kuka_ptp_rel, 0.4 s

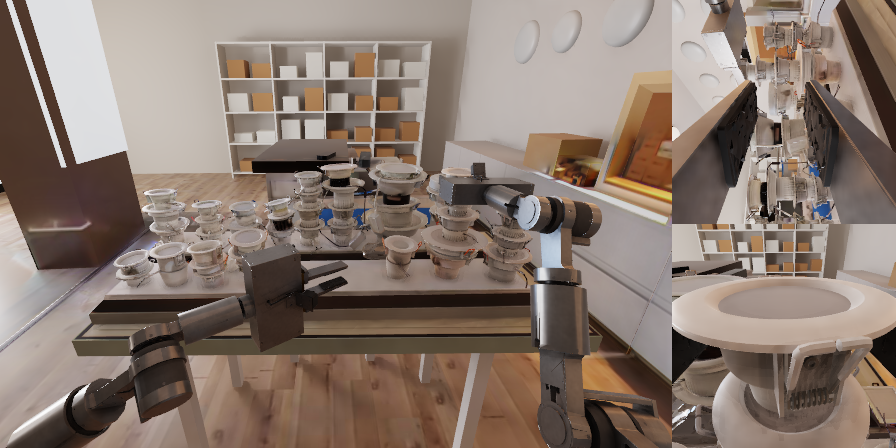R joints 162 -94 -81 -72 -2 59 -8, 845 -316 279, 100 0 -8, 0 -100 -1, 92. L joints -126 -79 150 -118 -5 38 59, 573 -1 169, 56 -83 0, 0 1 -100, 26. Torso joints 57. Base. Camera 47 3 487, 93 0 -38, 0 -100 -1

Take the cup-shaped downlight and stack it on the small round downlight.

R: PTP_REL {A1 -3.02, A2 -0.44, A3 0.32, A4 -11.12, A5 0.30, A6 8.62, A7 -0.96}
R: GRIP(94.0)
L: GRIP(25.4)
